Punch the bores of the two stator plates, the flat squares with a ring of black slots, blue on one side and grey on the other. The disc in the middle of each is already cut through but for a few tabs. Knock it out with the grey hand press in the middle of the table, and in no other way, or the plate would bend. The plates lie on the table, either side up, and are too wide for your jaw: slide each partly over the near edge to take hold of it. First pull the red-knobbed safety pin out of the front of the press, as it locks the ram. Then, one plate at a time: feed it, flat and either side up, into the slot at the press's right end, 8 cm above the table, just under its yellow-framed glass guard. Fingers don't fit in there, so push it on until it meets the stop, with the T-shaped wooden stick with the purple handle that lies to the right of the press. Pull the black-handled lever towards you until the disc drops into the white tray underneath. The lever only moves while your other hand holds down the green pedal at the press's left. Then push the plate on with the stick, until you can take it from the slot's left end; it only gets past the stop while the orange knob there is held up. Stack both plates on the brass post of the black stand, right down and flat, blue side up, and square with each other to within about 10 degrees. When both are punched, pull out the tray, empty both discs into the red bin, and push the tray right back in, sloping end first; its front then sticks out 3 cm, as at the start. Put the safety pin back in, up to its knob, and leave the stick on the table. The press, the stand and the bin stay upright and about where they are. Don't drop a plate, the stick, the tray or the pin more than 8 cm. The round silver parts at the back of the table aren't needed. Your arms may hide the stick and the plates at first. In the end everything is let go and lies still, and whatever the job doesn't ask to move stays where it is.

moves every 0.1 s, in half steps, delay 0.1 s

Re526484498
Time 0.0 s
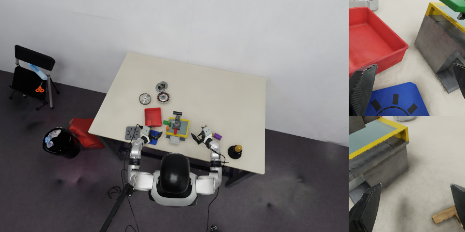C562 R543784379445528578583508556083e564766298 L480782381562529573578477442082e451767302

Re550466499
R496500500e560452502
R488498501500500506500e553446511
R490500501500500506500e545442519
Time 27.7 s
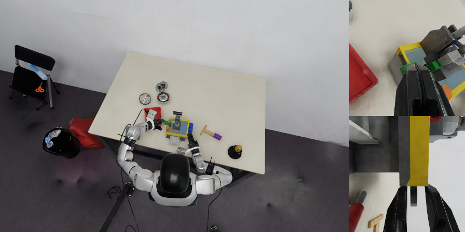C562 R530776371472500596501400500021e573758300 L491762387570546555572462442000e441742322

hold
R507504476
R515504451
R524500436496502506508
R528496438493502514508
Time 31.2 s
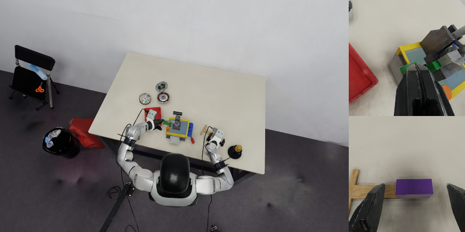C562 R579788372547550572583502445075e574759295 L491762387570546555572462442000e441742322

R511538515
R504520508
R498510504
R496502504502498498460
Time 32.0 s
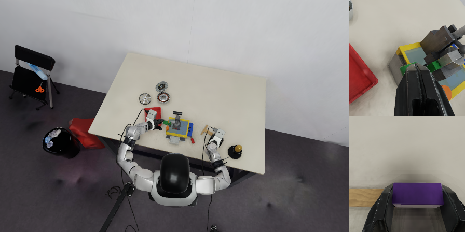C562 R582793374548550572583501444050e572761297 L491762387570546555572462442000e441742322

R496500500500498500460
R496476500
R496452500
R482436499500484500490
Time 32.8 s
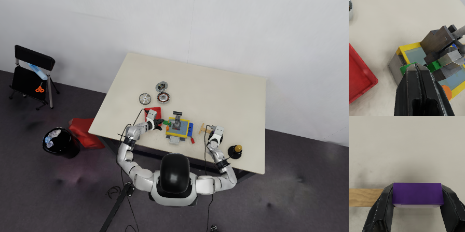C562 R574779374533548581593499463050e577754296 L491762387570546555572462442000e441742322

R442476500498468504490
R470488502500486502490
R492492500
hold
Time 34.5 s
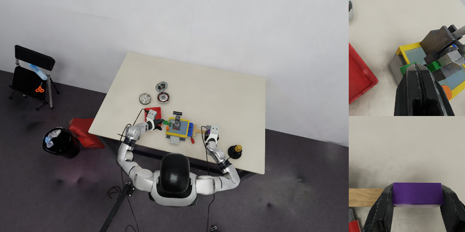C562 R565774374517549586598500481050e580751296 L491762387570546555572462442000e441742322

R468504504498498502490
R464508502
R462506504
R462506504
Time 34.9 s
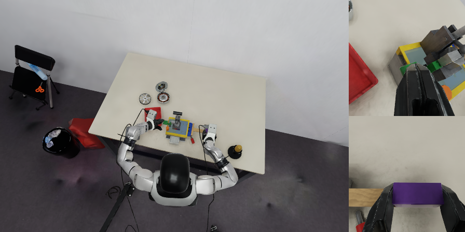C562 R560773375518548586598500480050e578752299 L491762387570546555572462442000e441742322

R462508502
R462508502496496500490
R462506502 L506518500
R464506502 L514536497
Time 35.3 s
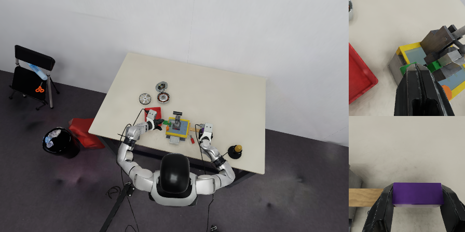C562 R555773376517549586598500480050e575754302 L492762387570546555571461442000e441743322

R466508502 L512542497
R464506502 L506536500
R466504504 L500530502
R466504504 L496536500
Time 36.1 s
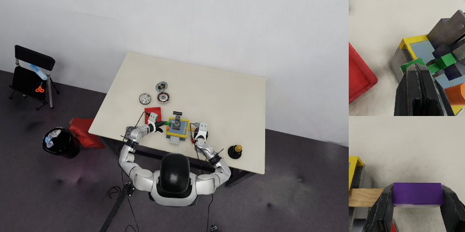C562 R550774377518550585598500479050e572756305 L493769387570544556571462441000e442747321

R486528499506494534490 L500514494
R488528499508494536490 L498514494
R488518501508494526490 L500512494
R488504503505496512490 L500510496
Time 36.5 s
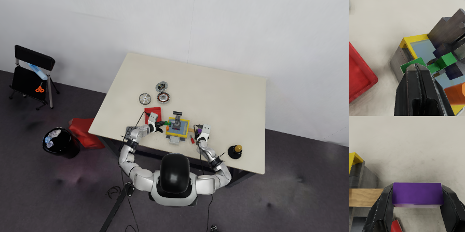C562 R549779377509550586596517480050e572758301 L493770387570544556571462441000e442747321

R488500501502498504526 L500508496
R490500499502498504526 L500508496
R490500501502498504521 L500506498
R492500498 L500506498
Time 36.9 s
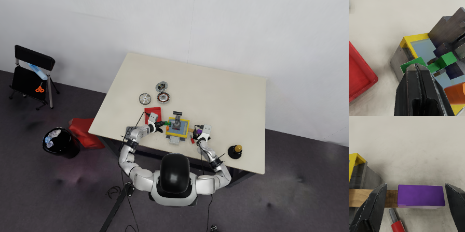C562 R549779377506549587596521481072e572759300 L493770387570544556571462441000e442747321

R496502498 L500506498
R496502498 L500504498
R498502498 L500504498
L500504498
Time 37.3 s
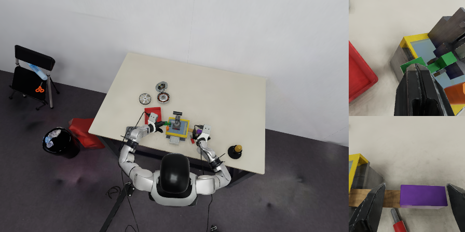C562 R548779377505549587596522482074e572759299 L493770387570544556571462441000e442747321

L500504498
L500504498
L500504498
L500504498
L500504498
L500504498
L500504498
L500504498
L500504498
L500504498
L500504498
L500504498
L500504498
L500504498
L500504498
L500504498
R503488486500500502500 L500504498
R508474471502500506500 L500504498
R506460466506500508500 L500504498
R500450466510500507500 L500504498
R477442485522496493500 L500504498
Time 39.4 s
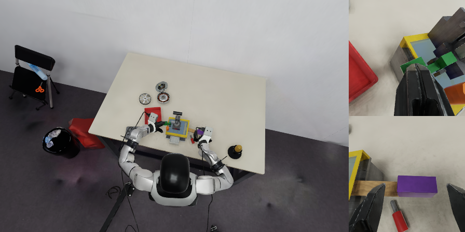C562 R549775372505548588595524482074e574758297 L493770387570544556571462441000e442747321

R458438505531494476500
R429426520540494463500 L500504498
R407416526544496459500
R395410526544500465500 L500504498
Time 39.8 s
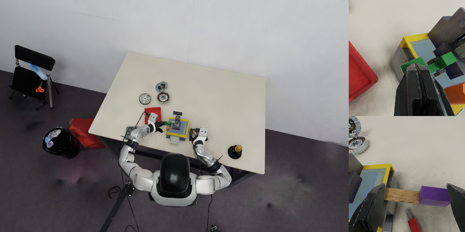C562 R537761374506526596599513491074e569759303 L493770387570544556571462441000e442747321

R397412524540504471500 L500504498
R401416524543508477500
R403416526547512481500 L500504498
R426430531547512485500
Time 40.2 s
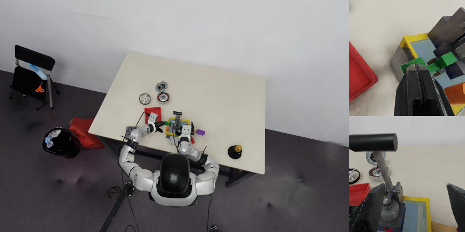C562 R518744379509498600600503491074e555760316 L493770387570544556571462441000e442747321

R446442533543512489500 L500504498
R477462544528508492500e459490517 L500504498
R491472553516502495500e473488516 L500504498
R505480550506502498500
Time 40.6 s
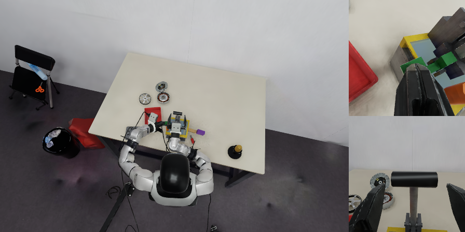C562 R511737385513481597599501486074e546758321 L493770387570544556571462441000e442747321

R504480540
R501486522 L500504498
R497490510
R494492502502498500460 L500504498
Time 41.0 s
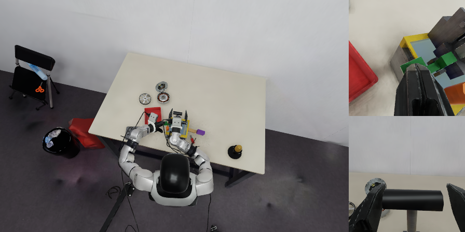C562 R513736391515480597599500485074e544756323 L493770387570544556571462441000e442747321

R494490500504498500460 L500504498
R494490500504498500460 L500504498
R496490498504500502460
R498490498504500502460 L500504498
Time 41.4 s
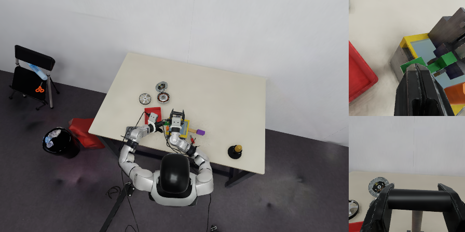C562 R512736392512480597599500487053e544756323 L493770387570544556571462441000e442747321

R500490498504502500460 L500504498
R497492486512502499490
R494494472522502497490
R494496462528500496490
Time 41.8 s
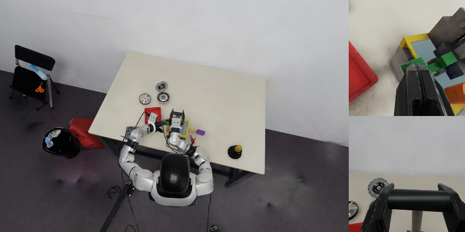C562 R511736391513477596599499487053e544756322 L493770387570544556571462441000e442747321

R489500459530500498490
R487504459530498500490
R490508461530498500490
R490512463528498500490
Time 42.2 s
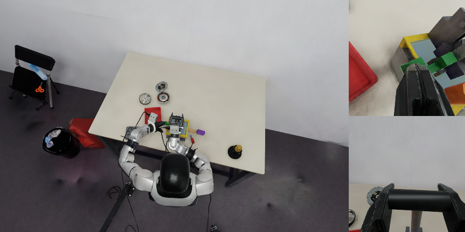C562 R510737385513461591599497485053e545759320 L493770387570544556571462441000e442747321

R490514467526496500490
R493512476516496503490
R493508486506496504490
R494506492500496506490
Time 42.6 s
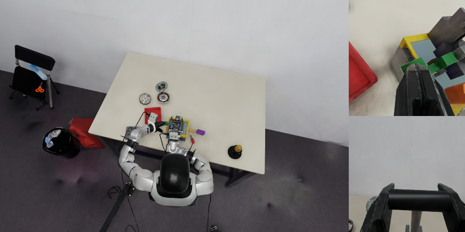C562 R510738381512448585599497484053e545761318 L493770387570544556571462441000e442747321

R494504494498496506490
R498498506488496507490
R501492516478496507490
R504486530470496508490
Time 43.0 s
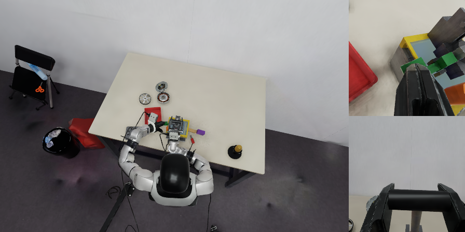C562 R510738381512452587599498485053e544761319 L493770387570544556571462441000e442747321

R506482540466496508490
R507484544468498508490
R509484544470498506490
R508488530482498503490
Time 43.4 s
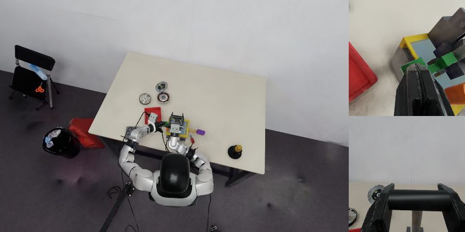C562 R511736387514469594599500485052e544758321 L493770387570544556571462441000e442747321

R503492514492498500490
R498492504498498500524
R498492502500498500524
R498494502500498498519
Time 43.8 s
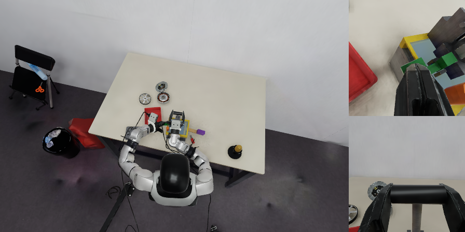C562 R511735389514474595599502485064e544757322 L493770387570544556571462441000e442747321

R498504504
R498504504
R500504502
R500504502
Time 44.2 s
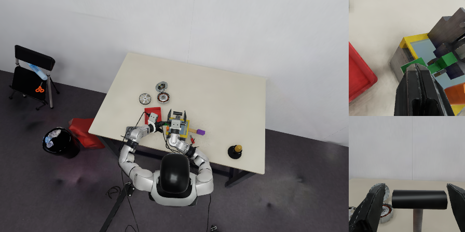C562 R511734389514474596599501486075e544757322 L493770387570544556571462441000e442747321

R497510478 L496480500
R493516454 L492458500
R506530440491496511500 L489454485512498501514
R522538441485494521500 L494448474528496498508
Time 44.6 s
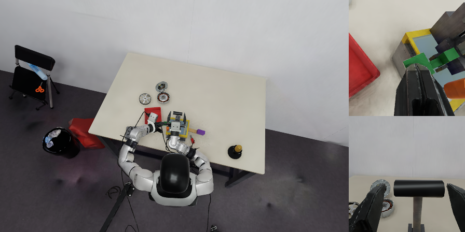C562 R511737385513476596599502487075e545759320 L491770385568549555573463443002e441746320

R553558455470490538500e538546438 L501446448552496501515
R576572465461488548500e552542427 L506446430570496502510
R598578472457490543500 L510434435580496501517
R604582472458490535500 L513422449582496501512
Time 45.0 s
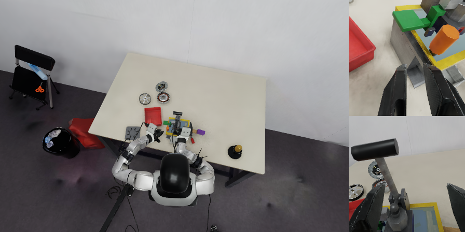C562 R525751377513502599597522487075e555765307 L489773370563539567577481438023e435751305

R604588470455490525500 L521436489562498500511
R604590470451492521500 L527454518542500497506
R589576475449492515500 L524468525524502497500
R575568477445492511500 L505480516512498499500
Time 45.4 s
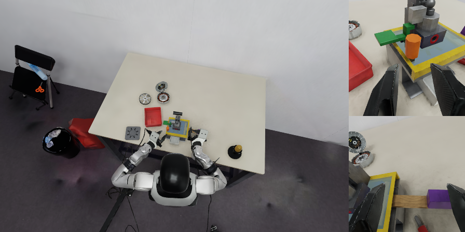C562 R545766372508531595595527483075e569763296 L493769369563523574577497436034e435755298

R541544485462494508500 L498476508510500497500
R517526491480498507500 L500472508510500495500
R504510496494500504500 L502472508510502495500
R506506496 L500472508510500495500
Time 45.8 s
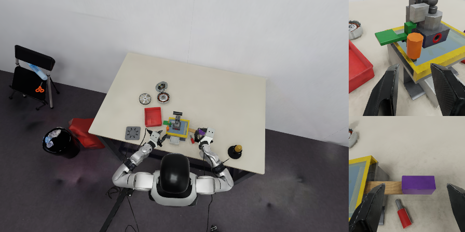C562 R550771371504546589594528482075e574759294 L493769370562523575577498437034e435755299

R504506496 L500476506510500495500
R504506496 L500484504506500498500
R504506498 L500490502
R504504498 L500496502
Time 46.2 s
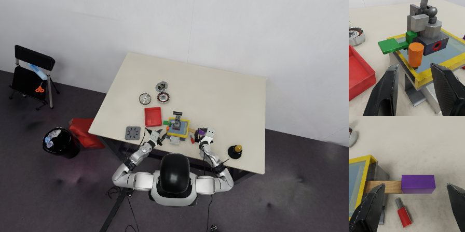C562 R550771370503546589594528482075e574759293 L493766370562520576578498437034e435755299

R504502498
hold
hold
hold
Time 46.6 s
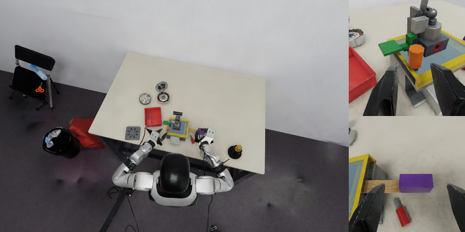C562 R550772370504547588594528481075e574759294 L493766371562519576577499437034e436756300

hold
R497512510 L511502509
R495524522 L519504519
R494538532500498502500 L521512523
R494540536 L517522521498498502500
R496532530 L515520519
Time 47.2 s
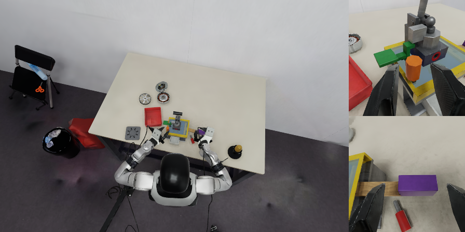C562 R549777373503548588594529481075e572760295 L497765373563518575577499436034e438757303

R495522522 L513516519
R497510514 L509512513
R495502508 L506510508
R494496504 L504508504
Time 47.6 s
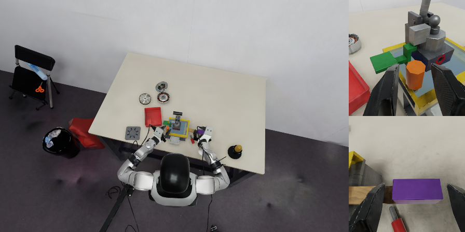C562 R549781376503548587594529481075e570762297 L499767376563518576577499436034e440758306

R494494504 L502506502
R494496504504498500460 L500506500498498500466
R494494504504498500460 L502506500498498500466
R496496504502498500460 L502506500498498500481
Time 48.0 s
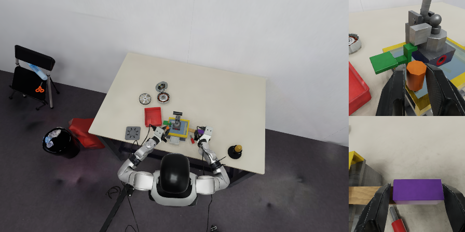C562 R549781377503548588594529481050e570762297 L499767377563518576577499436019e441758306

R496498502502498500460 L502506500498498500483
R496498502502498500460 L502504500498500500482
R496498500502498500460 L500504500498500500482
R498492500500498492490 L500496500
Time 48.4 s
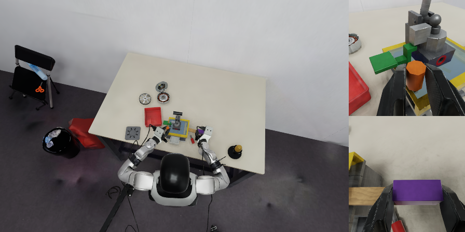C562 R549781377503547588594528481050e570761297 L499767377562518576577499437019e441758306

R498484500497498484490 L500488500
R500476498494500472490 L500480500
R502474498494500468490 L500474500
R502476498492500468490 L500476500
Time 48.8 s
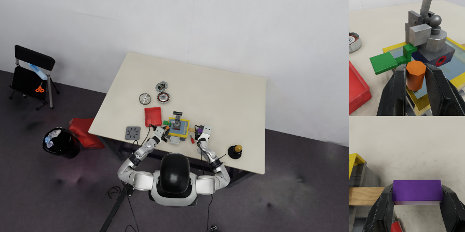C562 R550778377508548588597517482050e571760300 L499766377562520576578499437019e440758307

R504476496492500468490 L500484500
R504488496495500480490 L500490500
R504496496497502490490 L500490500
R506502496 L500490500
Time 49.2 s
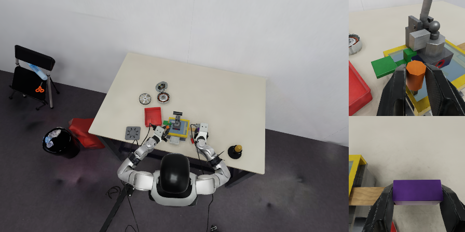C562 R549774377514548587598502483050e571758304 L499765377562520576578499437019e440757307

R506502498 L500492500
R504502498 L500492500
R506502498 L500494500
R504502498
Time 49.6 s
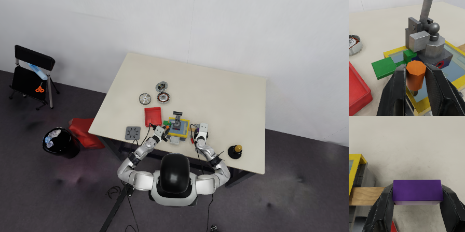C562 R549774377515548586598501482050e571758304 L499764377562520576578499437019e440757307

hold
hold
hold
hold
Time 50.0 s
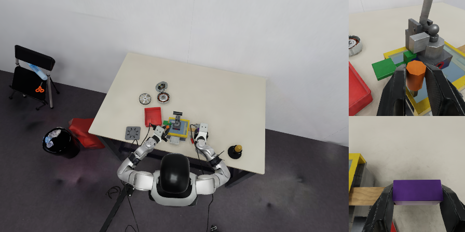C562 R549774377515548586598501482050e571758304 L499764377562519576577499437019e440757307

R494498502
R486498503
R474498506
R466500506
R462500508
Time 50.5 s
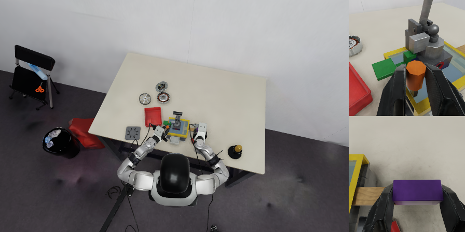C562 R546774377516549586598501481050e569759306 L499764377562519576577499437019e440757307

R460500508
R466500508
R472500506
R484500505
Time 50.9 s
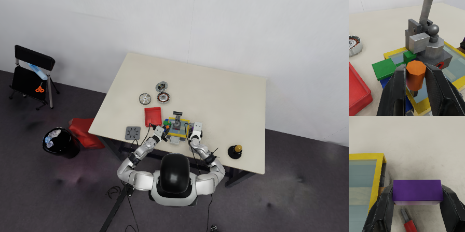C562 R540774378515549586598502482050e565760309 L499764377562519576577499437019e440757307

R492498502
R516496499 L500510500
R534496496 L500518500
R552496493 L498518500500498502516
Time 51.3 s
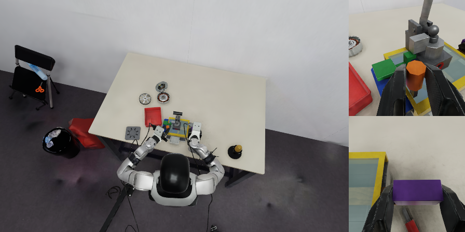C562 R541774378516549586598500481050e566760308 L499764377562519576577499437019e440757307

R560496490 L500514500500500502517
R564496490 L500510500498500502513
R566494490 L500512500
R568496490 L502512498
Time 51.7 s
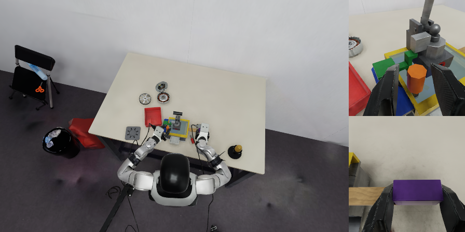C562 R553774376517549586598500481050e573757302 L499764377562517576578499437034e440758306

R571496488 L502512498
R558502504 L489506483
R547510519 L474500468
R535536544 L467488456511504511500
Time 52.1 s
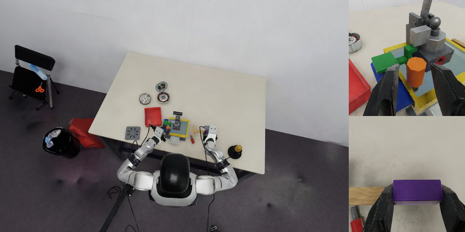C562 R564777375515550585598501482050e577754297 L496767374561521576578500437034e438757304

R534554564 L471478454523506517500
R524570557 L482482465542512537500
R522578535 L493488476555516553500
R515560515 L499498482564520566500
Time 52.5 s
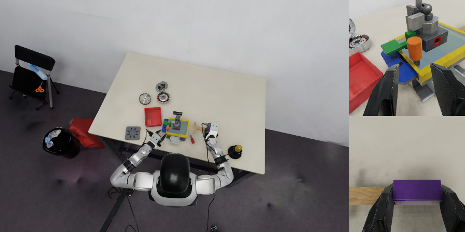C562 R567788384515550585598503481050e573757301 L491765368561518577572527436034e433752298

R509538509 L501508478566520570500
R506514508 L497510480567520572496
R502502506 L493514480567518572500
R500498504502498498526 L489520483569518572500
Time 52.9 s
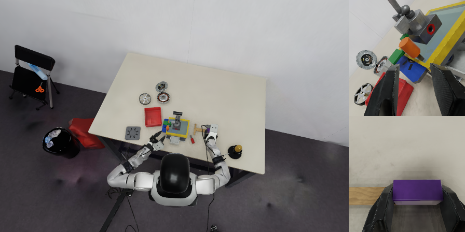C562 R568793384516550585598502481050e571759302 L491766366563515576547571447032e431749297

R498498504502498498526 L489526485570518570500
R500498504502498498521 L482540495566516562500
R500496504502498498505 L476550503563514552500
R498496502 L478550525546512529500
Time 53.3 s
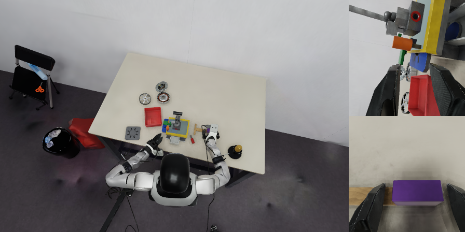C562 R569793385516549585598501481074e571759302 L488770365565509575509598481031e430748298

L482548541533510510500
R500476496 L486534531514506501500e524528525
R500456492 L487526511
R495436486 L492508500
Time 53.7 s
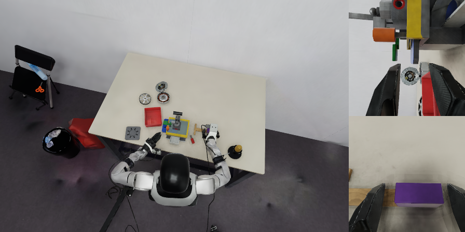C562 R568789385515548587599500483075e573757302 L486777370569500572501600499031e434752302

R497428480 L496498502
R495452484 L496498502
R497482490 L496498502
R500502494
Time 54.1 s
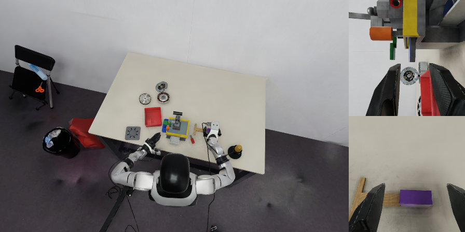C562 R568780383515547587599500484075e576754301 L485777371569500572501600499031e434753302

R504502496
R504502496
R504504496
R504502498
